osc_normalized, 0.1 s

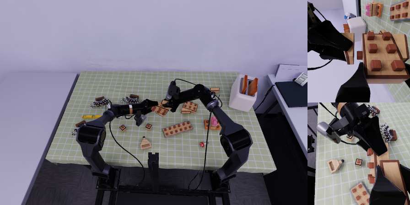R 337 -13 251, 18 71 -68, 97 -23 2, 31. L 342 51 200, 31 -92 -25, 8 29 -95, 63. Camera -195 18 1016, 57 4 -82, 3 -100 -2

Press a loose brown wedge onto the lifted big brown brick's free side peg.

[0.000, 0.000, 0.000, 0.000, 0.000, 0.000, 1.00, 0.000, 0.000, 0.000, 0.000, 0.000, 0.000, 0.55]
